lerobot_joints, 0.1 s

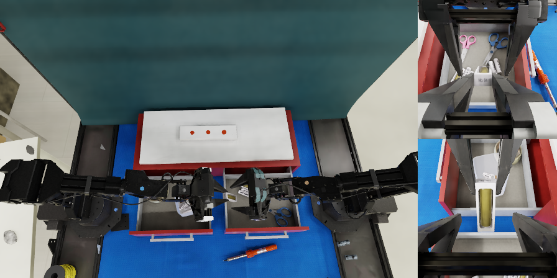R joints 0 -16 40 1 11 -1, -1 -49 209, 0 82 -57, 100 0 0, 61. L joints 0 -5 26 2 10 -2, -2 -20 236, 1 -85 -52, -100 -1 -1, 19. Camera -158 30 1012, 41 0 -91, -2 -100 0
{"right_j1.pos": 0.1, "right_j2.pos": -15.7, "right_j3.pos": 39.9, "right_j4.pos": 0.9, "right_j5.pos": 10.7, "right_j6.pos": -0.8, "right_grip.pos": 97, "left_j1.pos": -0.4, "left_j2.pos": -5.4, "left_j3.pos": 26.5, "left_j4.pos": 1.8, "left_j5.pos": 10.4, "left_j6.pos": -2.1, "left_grip.pos": 30}

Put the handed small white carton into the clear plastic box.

{"right_j1.pos": -0.4, "right_j2.pos": -16.3, "right_j3.pos": 41.0, "right_j4.pos": 2.0, "right_j5.pos": 13.4, "right_j6.pos": -6.4, "right_grip.pos": 98, "left_j1.pos": -0.4, "left_j2.pos": -7.8, "left_j3.pos": 26.5, "left_j4.pos": 1.6, "left_j5.pos": 15.9, "left_j6.pos": -2.4, "left_grip.pos": 8}
